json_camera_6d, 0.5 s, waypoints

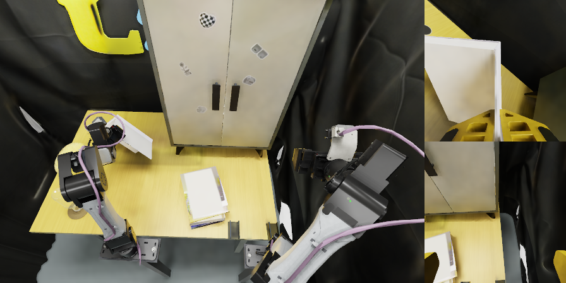R 282 33 596, 5 -36 93, 100 6 -3, 94. L -428 -51 1028, -9 -47 88, 75 -61 -25, 2. Camera 1123, 2 -57 -82
{"right": {"position": [0.282, 0.033, 0.596], "rotation": [0.047, -0.932, -0.361, 0.998, 0.060, -0.025], "gripper": 0.094}, "left": {"position": [-0.428, -0.051, 1.028], "rotation": [-0.654, -0.638, -0.406, 0.751, -0.613, -0.246], "gripper": 0.002}}

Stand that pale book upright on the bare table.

{"right": {"position": [0.282, 0.033, 0.596], "rotation": [0.046, -0.931, -0.361, 0.998, 0.060, -0.025], "gripper": 0.094}, "left": {"position": [-0.448, -0.109, 1.032], "rotation": [-0.611, -0.567, -0.552, 0.772, -0.582, -0.256], "gripper": 0.000}}
